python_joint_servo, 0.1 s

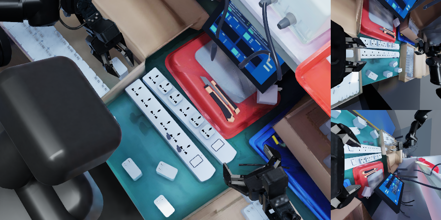R joints 4 -29 8 -93 -8 1 69, 389 -153 168, 17 91 -38, 98 -19 0, 107. L joints 28 56 -5 -117 6 9 -58, 270 221 142, 6 -71 -70, -100 -8 -1, 42. Camera 128 -190 1200, 15 22 -96, 82 -57 0
right.servo_j([0.061, -0.513, 0.138, -1.616, -0.142, 0.013, 1.212])
right.gripper.move(0.107)
left.servo_j([0.480, 0.978, -0.084, -2.040, 0.113, 0.157, -1.004])
left.gripper.move(0.042)

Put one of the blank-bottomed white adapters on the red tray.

left.servo_j([0.464, 1.018, -0.174, -2.144, -0.006, 0.211, -1.009])
left.gripper.move(0.048)
